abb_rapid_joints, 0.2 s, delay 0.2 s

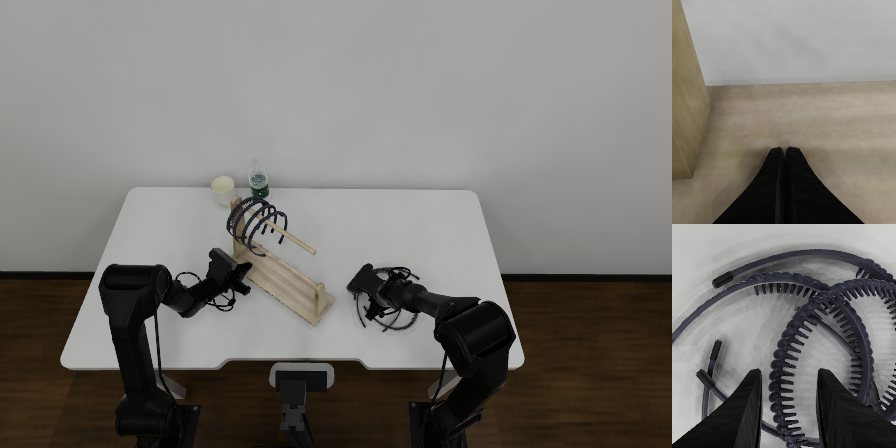R joints 28 98 -42 -29 22 0, 304 -196 43, 34 -1 -94, 73 -63 27, 28. L joints 2 124 -40 40 -56 -6, 413 184 21, 71 -54 -45, -61 -79 0, 0. Camera -104 -50 982, 57 -2 -82, -1 -100 2
T_ROB_R: MoveAbsJ [27.9,98.5,-42.2,-28.8,21.7,0.0], vmax, fine, tool0;
T_ROB_R: g_MoveTo 27.6;
T_ROB_L: MoveAbsJ [1.6,124.0,-40.5,39.6,-56.1,-6.4], vmax, fine, tool0;
T_ROB_L: g_MoveTo 0.0;

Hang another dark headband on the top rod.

T_ROB_R: MoveAbsJ [27.9,100.2,-41.0,-31.5,18.6,2.8], vmax, fine, tool0;
T_ROB_R: g_MoveTo 28.0;
T_ROB_L: MoveAbsJ [1.9,124.7,-39.9,39.5,-55.1,-6.4], vmax, fine, tool0;
